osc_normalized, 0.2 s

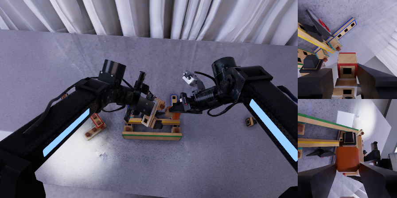R 351 -77 194, -4 76 -65, -23 62 75, 36. L 399 0 158, 15 -72 -68, 77 -34 54, 31. Camera 150 -6 709, 42 3 -91, 2 -100 -2

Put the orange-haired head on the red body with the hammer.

[0.025, 0.025, -0.007, 0.003, 0.004, 0.005, 0.48, 0.000, 0.000, 0.000, 0.000, 0.000, 0.000, 0.59]
